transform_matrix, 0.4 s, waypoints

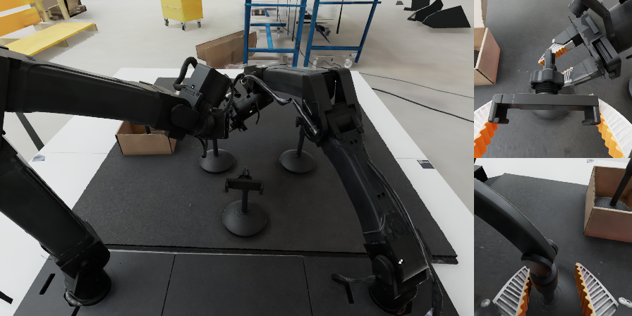R 430 80 128, -22 83 -52, 97 26 0, 39. L 350 84 196, 81 -2 -58, -3 -100 -1, 73. Camera -207 -4 561, 76 2 -65, 2 -100 0
right matrix: -0.133 0.966 -0.220 0.430 0.502 0.258 0.826 0.080 0.855 -0.001 -0.519 0.128; gripper: 0.039
left matrix: 0.580 -0.033 0.814 0.350 -0.023 -0.999 -0.023 0.084 0.814 -0.005 -0.580 0.196; gripper: 0.073

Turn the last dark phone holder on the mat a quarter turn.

right matrix: -0.124 0.959 -0.257 0.421 0.495 0.284 0.821 0.080 0.860 -0.025 -0.510 0.134; gripper: 0.009
left matrix: 0.592 -0.035 0.805 0.349 -0.035 -0.999 -0.018 0.086 0.805 -0.017 -0.593 0.198; gripper: 0.058
